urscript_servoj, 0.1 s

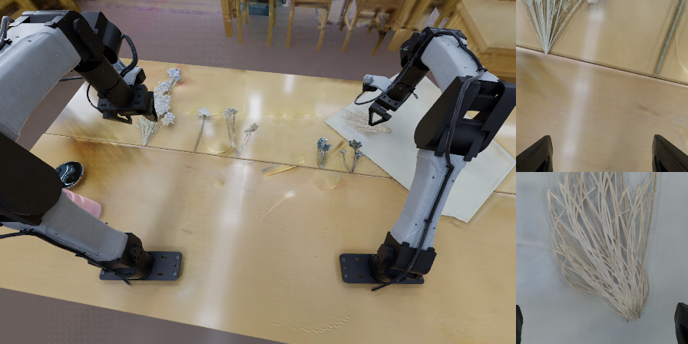R joints -12 139 131 -79 -2 -59, 471 -398 79, 4 3 -100, 74 -68 1, 98. L joints 1 99 94 -76 -1 -4, 351 321 188, 16 2 -99, 10 -100 0, 65. Camera -32 2 617, 46 1 -89, 1 -100 -1
servoj([-0.2014, 2.4323, 2.2806, -1.3851, -0.0426, -1.0255]) # right
rq_move(1) # right
servoj([0.0213, 1.7301, 1.6411, -1.3188, -0.0156, -0.0731]) # left
rq_move(85) # left

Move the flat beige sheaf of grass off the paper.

servoj([-0.2253, 2.4647, 2.3234, -1.4119, -0.0594, -1.0910]) # right
rq_move(0) # right
rq_move(84) # left
